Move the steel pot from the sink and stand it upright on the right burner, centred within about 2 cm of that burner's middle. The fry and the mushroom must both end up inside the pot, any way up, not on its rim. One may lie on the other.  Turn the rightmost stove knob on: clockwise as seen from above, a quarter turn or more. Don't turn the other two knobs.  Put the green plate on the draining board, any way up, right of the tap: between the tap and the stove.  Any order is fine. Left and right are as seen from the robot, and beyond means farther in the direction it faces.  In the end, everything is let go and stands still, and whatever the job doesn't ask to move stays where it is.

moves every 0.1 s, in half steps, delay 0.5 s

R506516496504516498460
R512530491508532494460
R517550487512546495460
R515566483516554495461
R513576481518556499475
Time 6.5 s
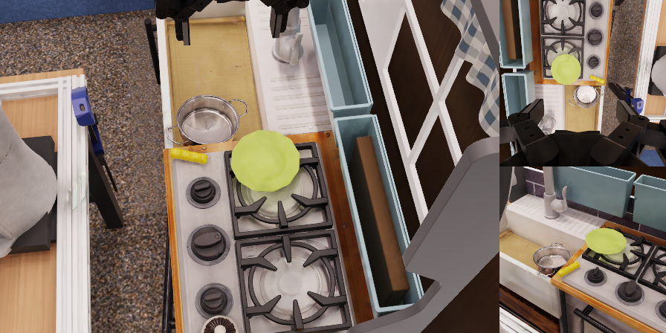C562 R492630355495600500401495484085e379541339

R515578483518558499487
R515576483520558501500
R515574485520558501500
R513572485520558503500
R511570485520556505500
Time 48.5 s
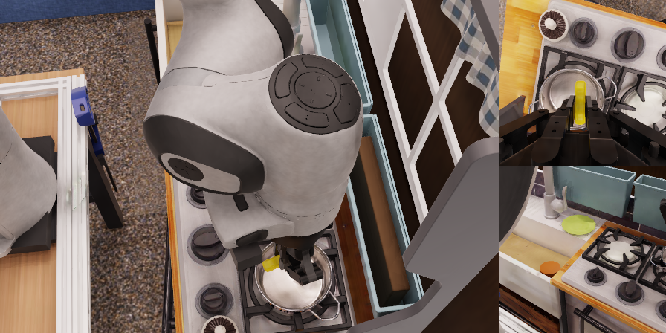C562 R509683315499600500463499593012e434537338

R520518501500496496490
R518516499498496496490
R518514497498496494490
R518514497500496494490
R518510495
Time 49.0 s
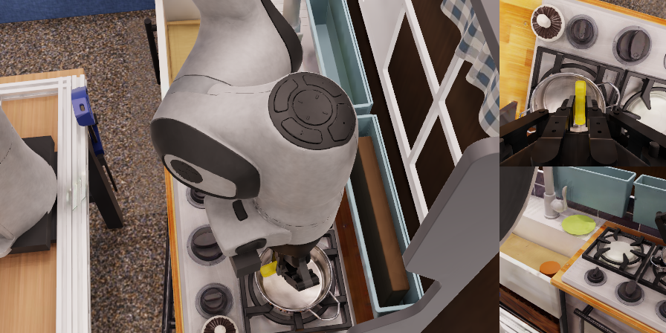C562 R508689316498600500463499593012e440538341

R516506493
R516502493
R516500493
R518498495
R514500495
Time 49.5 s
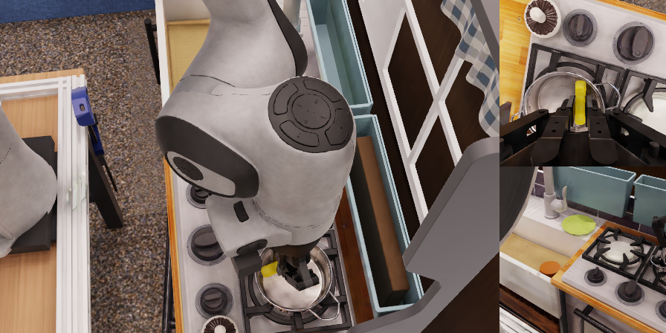C562 R508692317498600500462499593012e444540342

R510500497
R506502498
R502502498
R500500500
hold
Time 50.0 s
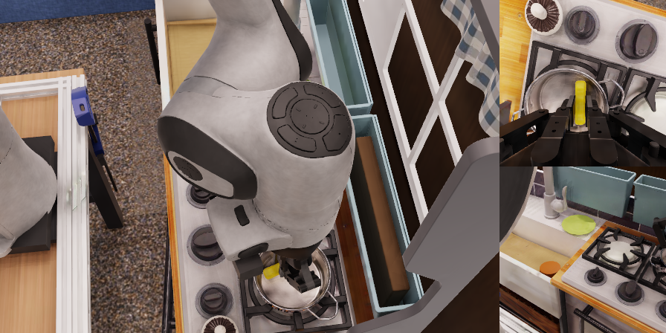C562 R510692316500600501462500592012e445540343

hold
hold
R498498500500502500514
R498498500500502500510
R498498500500502500510
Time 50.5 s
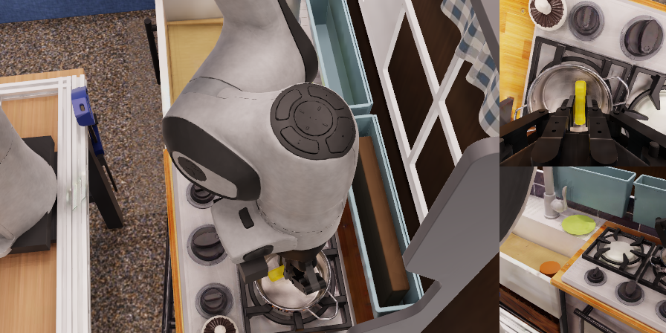C562 R511692316500600500461500592012e446540343

hold
R498484500
R498470500
R490436494500498500500
R482406491502496500500
R459414482504490500500
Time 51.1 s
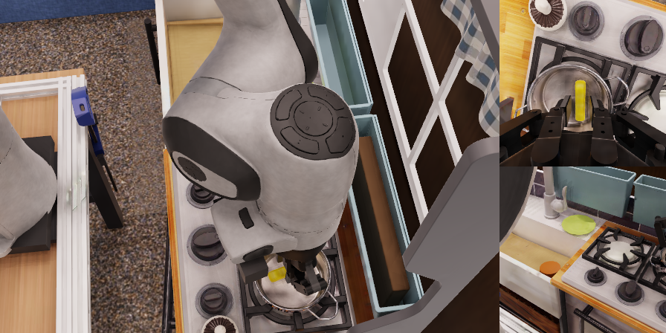C562 R511692316500600500461500592022e445540343

R439434473508486498500
R422462466508484498500
R410486461508480500500
R412498463506478502500
R424500468506478500500
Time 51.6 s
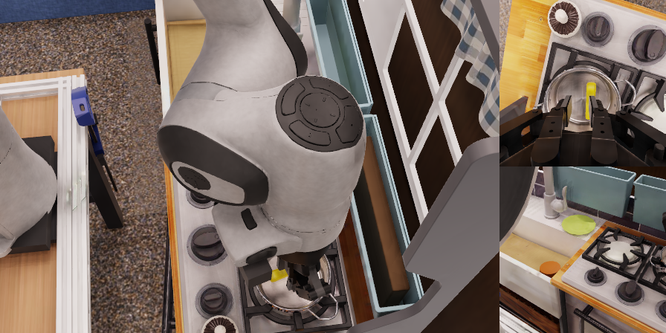C562 R510683310500600497457503590022e437538339

R437500477504482500500
R454498490504484498500
R464502500504486498514
R472508505504486498514
R474512507504488496514
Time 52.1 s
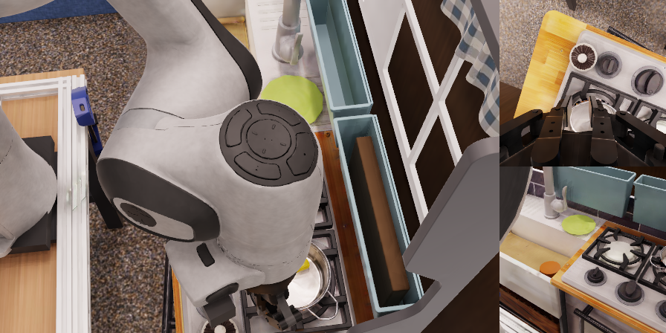C562 R499681300500600498450501586022e426535332

R476514505504488496500
R478516505502490498500
R480516507502490498500
R482518507502492498500
R482518507502492500500
